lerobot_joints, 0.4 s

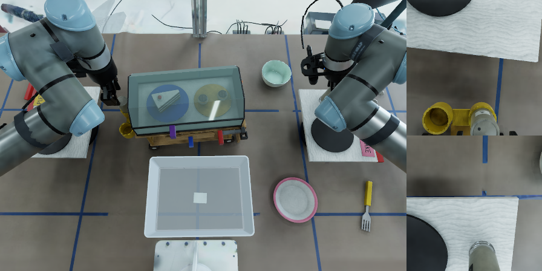R joints 55 -64 99 -108 109 -49, 562 -467 169, -2 -38 -93, 100 -5 0, 58. L joints -50 -128 -97 -76 -120 -145, 552 242 194, 0 7 -100, 100 8 0, 55. Camera 177 -26 811, 35 -1 -94, -2 -100 0
{"right_j1.pos": 54.5, "right_j2.pos": -63.9, "right_j3.pos": 98.9, "right_j4.pos": -108.0, "right_j5.pos": 109.2, "right_j6.pos": -48.8, "right_grip.pos": 66, "left_j1.pos": -49.8, "left_j2.pos": -127.9, "left_j3.pos": -96.9, "left_j4.pos": -76.1, "left_j5.pos": -120.0, "left_j6.pos": -145.0, "left_grip.pos": 62}

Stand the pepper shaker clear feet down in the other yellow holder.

{"right_j1.pos": 61.4, "right_j2.pos": -72.0, "right_j3.pos": 98.5, "right_j4.pos": -86.5, "right_j5.pos": 127.7, "right_j6.pos": -47.5, "right_grip.pos": 66, "left_j1.pos": -49.9, "left_j2.pos": -128.0, "left_j3.pos": -97.0, "left_j4.pos": -75.9, "left_j5.pos": -120.1, "left_j6.pos": -144.9, "left_grip.pos": 62}
